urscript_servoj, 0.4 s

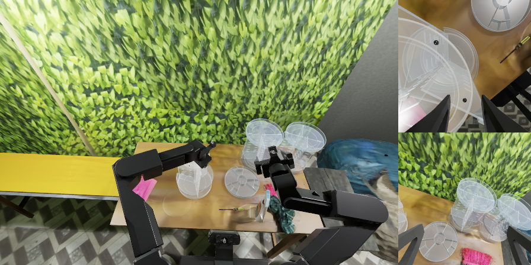R joints -103 53 83 -136 -47 -63 81, 426 -213 498, 94 1 -35, 12 -95 30, 99. L joints 103 -27 -103 90 104 16 -72, 503 73 305, 13 -14 -98, -71 -71 1, 37. Camera -68 61 1170, 68 3 -73, 4 -100 -1
servoj([-1.7902, 0.9274, 1.4524, -2.3665, -0.8158, -1.0945, 1.4117]) # right
rq_move(2) # right
servoj([1.7999, -0.4747, -1.7947, 1.5685, 1.8183, 0.2730, -1.2505]) # left
rq_move(160) # left

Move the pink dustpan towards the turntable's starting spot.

servoj([1.9032, -0.6213, -1.8334, 1.6037, 1.8461, 0.1247, -1.2838]) # left
rq_move(158) # left
